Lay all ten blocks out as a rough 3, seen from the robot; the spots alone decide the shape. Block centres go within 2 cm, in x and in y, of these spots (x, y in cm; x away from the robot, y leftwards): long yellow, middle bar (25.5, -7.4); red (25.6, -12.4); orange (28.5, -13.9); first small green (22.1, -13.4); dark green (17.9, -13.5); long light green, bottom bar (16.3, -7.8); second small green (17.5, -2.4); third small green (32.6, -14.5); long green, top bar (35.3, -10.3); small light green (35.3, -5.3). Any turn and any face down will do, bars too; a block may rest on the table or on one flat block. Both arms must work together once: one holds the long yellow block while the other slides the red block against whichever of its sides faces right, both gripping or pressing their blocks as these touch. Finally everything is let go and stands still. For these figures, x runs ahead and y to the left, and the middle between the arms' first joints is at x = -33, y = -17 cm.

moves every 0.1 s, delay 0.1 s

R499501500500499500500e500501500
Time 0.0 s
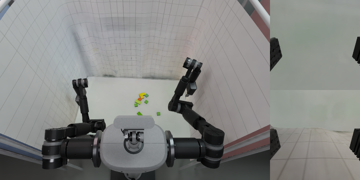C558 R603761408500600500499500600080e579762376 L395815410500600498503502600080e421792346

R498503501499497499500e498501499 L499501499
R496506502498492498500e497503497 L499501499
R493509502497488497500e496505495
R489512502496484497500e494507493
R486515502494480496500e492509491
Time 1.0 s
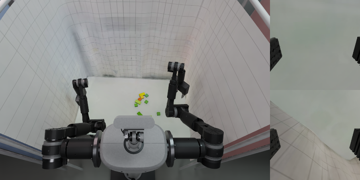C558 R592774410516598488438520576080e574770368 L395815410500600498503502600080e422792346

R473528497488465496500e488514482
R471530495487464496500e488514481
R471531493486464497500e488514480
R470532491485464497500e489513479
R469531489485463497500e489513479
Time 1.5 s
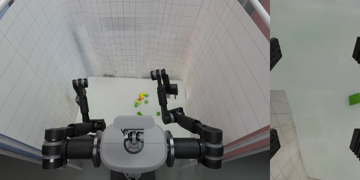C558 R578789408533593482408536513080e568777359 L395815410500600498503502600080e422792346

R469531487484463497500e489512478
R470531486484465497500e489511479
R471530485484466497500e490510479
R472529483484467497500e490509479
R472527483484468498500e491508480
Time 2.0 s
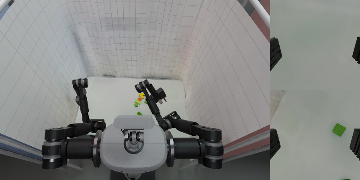C558 R562805401550585485426533441080e563783348 L395815410500600498503502600080e422792346

R474525483485470498500e491507482
R477523483486473497500e492506483
R478521483486475497500e493505484
R481518484488478498500e493504486
R484515486490481498500e495504487
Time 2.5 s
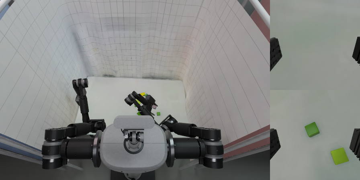C558 R550817392560579492470513406080e560786339 L395815410500600498503502600080e422792346

R486513488491484498500e495502490
R489510491493488498500e496501493
R492507493495492499500e497501495
R496504497497496499500e498501497
Re499500499
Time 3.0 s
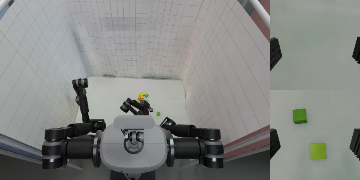C558 R544823387564577496494500400080e558788334 L395815410500600498503502600080e422792346

hold
hold
hold
hold
R499505499501499500464
R498511498501499500464
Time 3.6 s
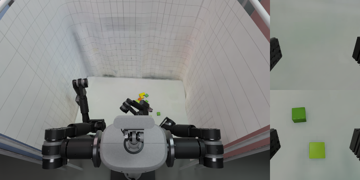C558 R544823387564576496495499400072e558788334 L395815410500600498503502600080e422792346

R499513497500499500480
R499514498499499500495
R500514498
R500513498
R500513499
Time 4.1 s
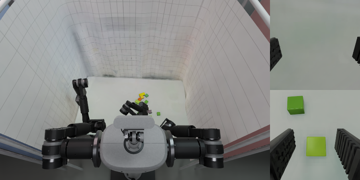C558 R543830386564577498497500400045e558789332 L395815410500600498503502600080e422792346

R500513500
R501513500
R501508499
R501505499
R500505500
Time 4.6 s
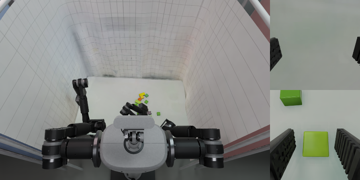C558 R543835386564576498497500400045e558789331 L395815410500600498503502600080e422792346

R500504500500500500472
R501501500500500500472
R501500500500500500487
R500500500500500500490
R500500500500500500490
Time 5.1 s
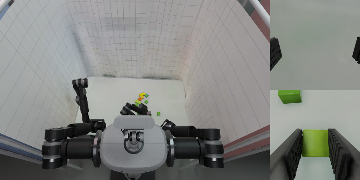C558 R543836386564576498497500400027e558789331 L395815410500600498503502600080e422792346

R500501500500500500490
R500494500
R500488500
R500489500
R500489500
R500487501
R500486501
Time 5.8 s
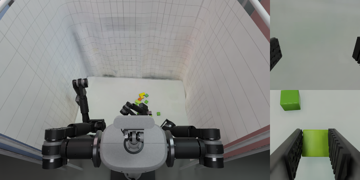C558 R543831385564576497496499400024e558789331 L395815410500600498503502600080e422792346

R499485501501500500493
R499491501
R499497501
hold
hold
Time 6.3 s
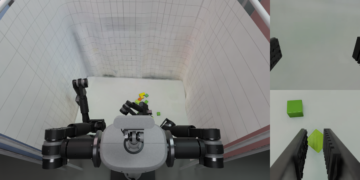C558 R543827385565576497496500400017e558789332 L395815410500600498503502600080e422792346

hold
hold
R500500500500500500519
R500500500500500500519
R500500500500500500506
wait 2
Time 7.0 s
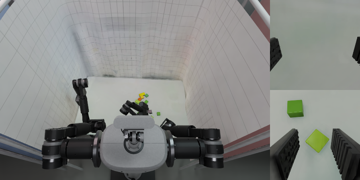C558 R543827385565576497496500400036e558789332 L395815410500600498503502600080e422792346

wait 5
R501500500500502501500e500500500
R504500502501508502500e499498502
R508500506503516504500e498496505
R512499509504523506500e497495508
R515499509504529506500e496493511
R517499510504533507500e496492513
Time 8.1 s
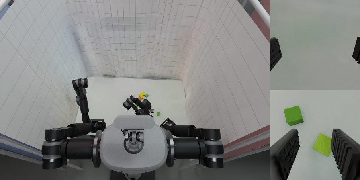C558 R547827388557581485470504405036e557787335 L395815410500600498503502600080e422792346

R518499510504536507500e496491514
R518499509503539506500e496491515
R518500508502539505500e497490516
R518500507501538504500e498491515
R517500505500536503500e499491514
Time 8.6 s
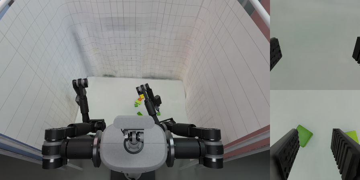C558 R556827392529587460416503446036e555783342 L395815410500600498503502600080e422792346

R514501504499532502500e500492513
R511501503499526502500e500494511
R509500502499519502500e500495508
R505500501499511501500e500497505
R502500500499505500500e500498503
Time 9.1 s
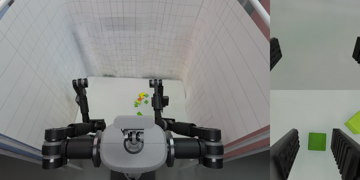C558 R562827394505587450400500490036e555780347 L395815410500600498503502600080e422792346

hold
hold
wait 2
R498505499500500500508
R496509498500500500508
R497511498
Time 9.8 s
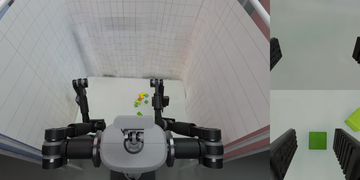C558 R562828394504587450400500493042e555779347 L395815410500600498503502600080e422792346

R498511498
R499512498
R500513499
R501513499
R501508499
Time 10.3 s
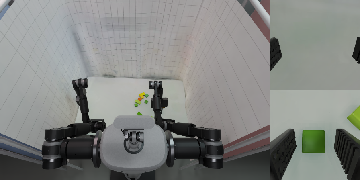C558 R560834394504587450400500493044e555780346 L395815410500600498503502600080e422792346

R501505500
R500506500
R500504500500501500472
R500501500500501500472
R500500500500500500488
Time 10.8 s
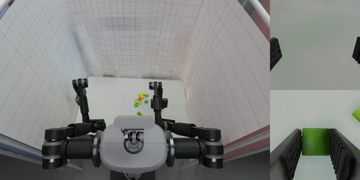C558 R561837394503587450400500494028e555781346 L395815410500600498503502600080e422792346

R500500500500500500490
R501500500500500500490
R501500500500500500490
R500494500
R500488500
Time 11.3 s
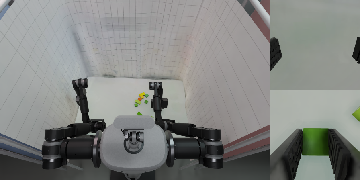C558 R561836393503587450400500494027e555781346 L395815410500600498503502600080e422792346

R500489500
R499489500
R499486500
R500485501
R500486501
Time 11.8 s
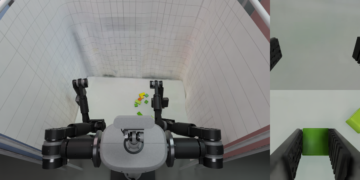C558 R561830393503586449400500495027e554780346 L395815410500600498503502600080e422792346

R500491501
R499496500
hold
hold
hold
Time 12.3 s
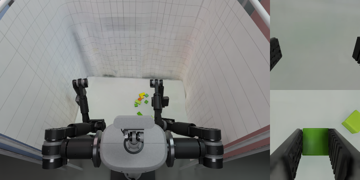C558 R561827393503586450400500495027e554779347 L395815410500600498503502600080e422792346

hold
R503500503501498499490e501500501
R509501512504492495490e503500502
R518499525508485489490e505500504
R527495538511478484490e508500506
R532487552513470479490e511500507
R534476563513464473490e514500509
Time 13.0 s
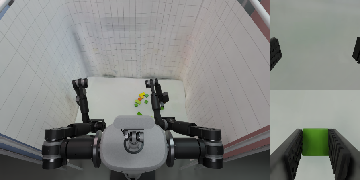C558 R571825409537588471410525464027e557779349 L395815410500600498503502600080e422792346

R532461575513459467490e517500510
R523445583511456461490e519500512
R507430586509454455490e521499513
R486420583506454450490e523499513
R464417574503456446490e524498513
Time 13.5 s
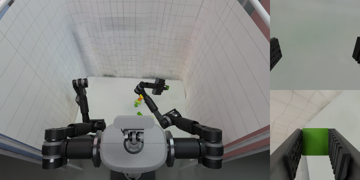C558 R579799448583545533489571430027e565779354 L395815410500600498503502600080e422792346

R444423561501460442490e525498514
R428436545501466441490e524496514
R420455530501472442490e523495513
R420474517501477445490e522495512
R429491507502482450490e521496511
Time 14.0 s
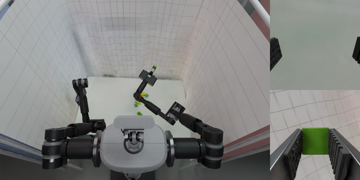C558 R544766474546467583589522459027e576777360 L395815410500600498503502600080e422792346

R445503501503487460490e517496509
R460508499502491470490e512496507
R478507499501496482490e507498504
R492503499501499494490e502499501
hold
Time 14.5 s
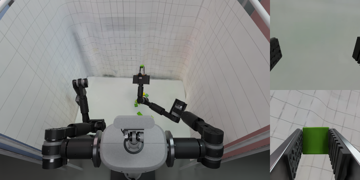C558 R521767474505450586592470476027e583776364 L395815410500600498503502600080e422792346

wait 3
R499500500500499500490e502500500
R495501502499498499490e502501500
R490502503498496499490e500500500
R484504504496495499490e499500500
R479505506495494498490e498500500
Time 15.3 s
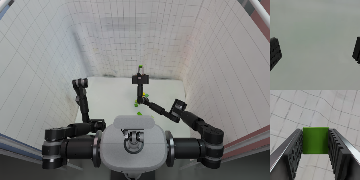C558 R517768475501451587593467481027e583776364 L395815410500600498503502600080e422792346

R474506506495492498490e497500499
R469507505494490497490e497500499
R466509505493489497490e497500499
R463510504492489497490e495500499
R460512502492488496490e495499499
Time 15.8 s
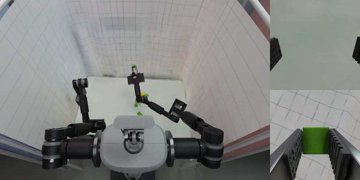C558 R501772478483462591592461501027e581775364 L395815410500600498503502600080e422792346

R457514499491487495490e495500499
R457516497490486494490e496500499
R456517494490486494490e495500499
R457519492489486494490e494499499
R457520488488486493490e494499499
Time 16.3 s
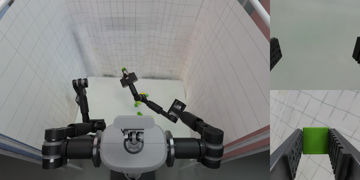C558 R478781476456482588583454532027e579775363 L395815410500600498503502600080e422792346

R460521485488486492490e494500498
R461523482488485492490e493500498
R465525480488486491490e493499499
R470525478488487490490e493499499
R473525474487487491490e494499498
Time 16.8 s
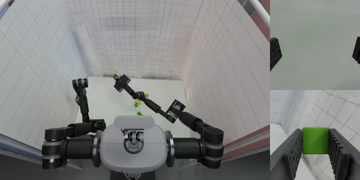C558 R457795466433511574561453563027e575775363 L395815410500600498503502600080e422792346

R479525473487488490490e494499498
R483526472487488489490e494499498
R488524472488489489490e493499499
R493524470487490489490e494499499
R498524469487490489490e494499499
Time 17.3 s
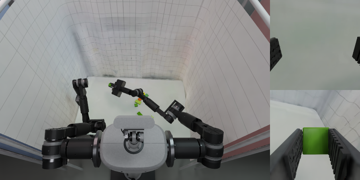C558 R448810451425542550535461585027e572774362 L395815410500600498503502600080e422792346

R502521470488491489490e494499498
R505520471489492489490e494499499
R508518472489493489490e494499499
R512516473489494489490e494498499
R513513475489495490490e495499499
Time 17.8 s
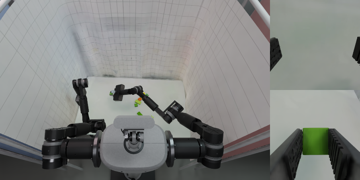C558 R452822433432569524512477597027e569773361 L395815410500600498503502600080e422792346

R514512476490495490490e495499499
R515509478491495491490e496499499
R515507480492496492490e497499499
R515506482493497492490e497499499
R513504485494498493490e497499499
